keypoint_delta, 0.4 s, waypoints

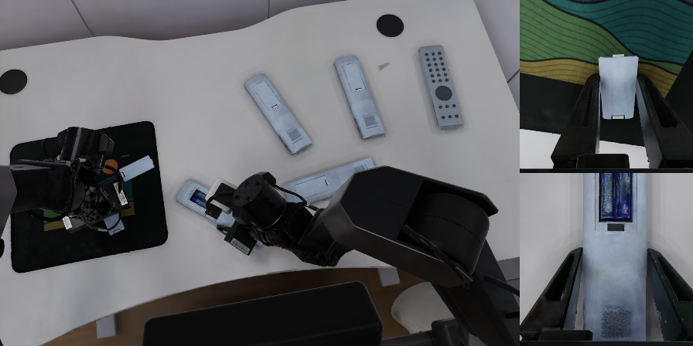R -54 763 179, -56 76 31, 49 0 87, 49. L -275 763 185, -5 99 11, 91 0 42, 27. Camera 778, 0 95 32, 100 0 0

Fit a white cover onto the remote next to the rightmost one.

R498501501493498488505499510 L511455504494501493511502493
